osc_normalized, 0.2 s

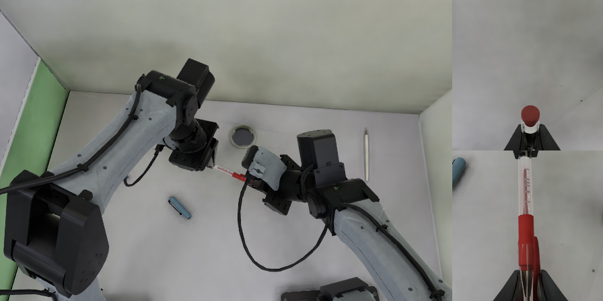R 255 -91 90, 32 62 -71, 89 -46 0, 12. L 302 3 99, -15 -29 -95, 90 -44 -1, 8. Camera 63 -19 765, 37 -2 -93, -7 -100 0

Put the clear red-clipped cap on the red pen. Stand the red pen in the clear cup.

[0.001, -0.003, 0.000, 0.000, 0.000, 0.000, 1.00, -0.002, 0.000, -0.001, 0.006, -0.005, -0.001, 1.00]
